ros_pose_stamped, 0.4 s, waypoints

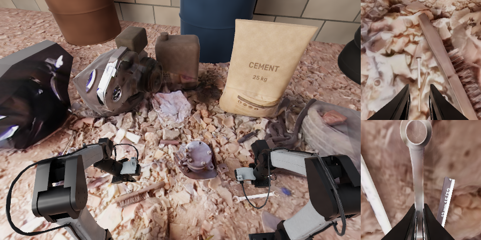R 242 -293 22, -1 3 -100, 100 -3 -1, 10. L 282 251 64, -5 -54 -84, -100 7 1, 27. Camera -51 41 850, 64 -2 -77, -5 -100 -2
right_pose: {position: {x: 0.2423, y: -0.2933, z: 0.0217}, orientation: {x: -0.718, y: -0.696, z: -0.006, w: 0.012}}
right_gripper: {position: 0.0104}
left_pose: {position: {x: 0.2819, y: 0.2514, z: 0.0645}, orientation: {x: 0.653, y: -0.702, z: 0.190, w: 0.210}}
left_gripper: {position: 0.0266}

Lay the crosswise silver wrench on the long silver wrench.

right_pose: {position: {x: 0.2395, y: -0.2934, z: 0.0208}, orientation: {x: -0.718, y: -0.696, z: -0.002, w: 0.015}}
right_gripper: {position: 0.0263}
left_pose: {position: {x: 0.2830, y: 0.2451, z: 0.0566}, orientation: {x: 0.653, y: -0.701, z: 0.193, w: 0.211}}
left_gripper: {position: 0.0260}
